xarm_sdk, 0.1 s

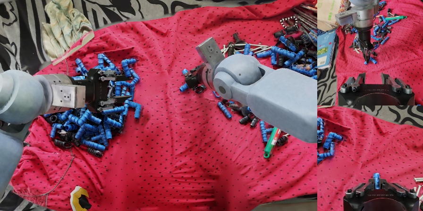R 669 -59 11, 42 27 -87, 54 -84 0, 11. L 567 94 175, 31 -64 -70, -88 8 -47, 37. Camera 179 44 1107, 34 -2 -94, -5 -100 0
right.set_servo_cartesian([668.5, -58.6, 11.1, 179.9, -30.1, 32.8])
right.set_gripper_position(89)
left.set_servo_cartesian([567.1, 93.8, 174.8, -146.2, -32.9, -115.0])
left.set_gripper_position(302)

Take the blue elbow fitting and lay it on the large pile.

right.set_servo_cartesian([665.6, -56.2, 32.5, 181.2, -30.8, 30.8])
right.set_gripper_position(0)
left.set_servo_cartesian([566.3, 93.8, 174.6, -146.2, -32.9, -114.9])
left.set_gripper_position(294)
